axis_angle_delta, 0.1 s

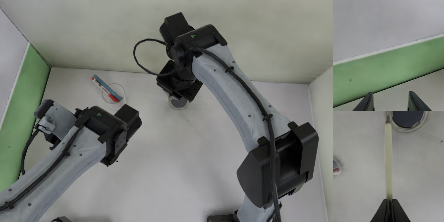R 353 -53 160, 7 22 -97, -56 -80 -22, 4. L 265 243 226, 48 84 -25, 87 -49 -1, 30. Camera 63 -19 765, 37 -2 -93, -7 -100 0

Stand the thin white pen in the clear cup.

right position: 0.7 4.1 2.3; rotation: 0.93 0.20 -0.31 8.0; gripper: 0.0
left rotation: 0.59 0.80 0.00 0.1; gripper: 3.0
